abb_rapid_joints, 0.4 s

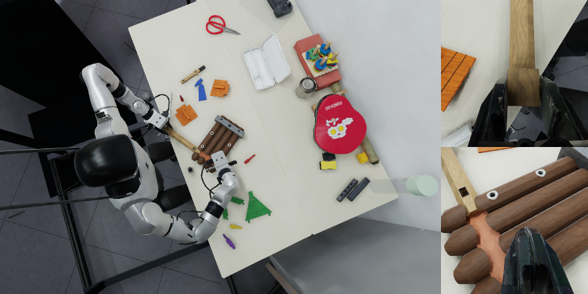R joints -49 -41 50 11 28 11 55, 280 -7 41, -5 82 -57, 100 6 0, 0. L joints 149 108 81 -28 -42 -25 -1, 132 165 27, 38 -60 -71, -84 -54 1, 26. Camera 240 -160 1040, 7 17 -98, 93 -37 0
T_ROB_R: MoveAbsJ [-48.7,-40.9,50.4,10.9,28.1,11.0,55.3], vmax, fine, tool0;
T_ROB_R: g_MoveTo 0.0;
T_ROB_L: MoveAbsJ [148.5,107.9,81.0,-27.8,-42.2,-24.6,-0.7], vmax, fine, tool0;
T_ROB_L: g_MoveTo 25.7;

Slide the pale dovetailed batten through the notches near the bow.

T_ROB_R: MoveAbsJ [-47.5,-38.9,51.5,15.1,26.5,7.2,54.8], vmax, fine, tool0;
T_ROB_L: MoveAbsJ [146.7,109.5,82.7,-30.7,-43.9,-19.4,0.5], vmax, fine, tool0;
T_ROB_L: g_MoveTo 13.4;
